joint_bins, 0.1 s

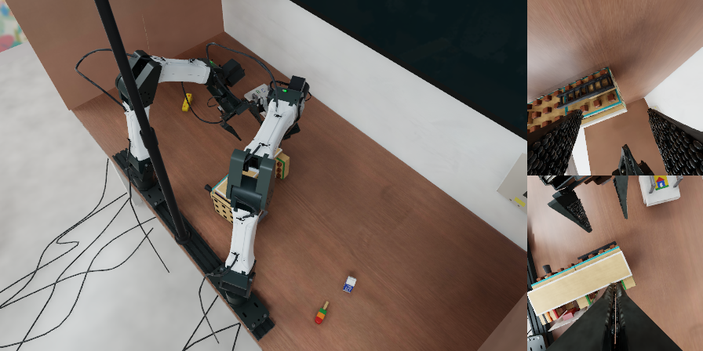R joints 29 112 110 -71 -19 -43, 357 9 215, 9 41 -91, 97 -25 -2, 0. L joints 1 102 72 -46 43 -82, 364 144 139, 19 -68 -71, 94 -8 33, 88. Camera -168 -549 1070, 38 44 -81, 76 -65 0

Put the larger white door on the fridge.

128 128 128 128 128 128 0 128 127 129 130 120 137 243
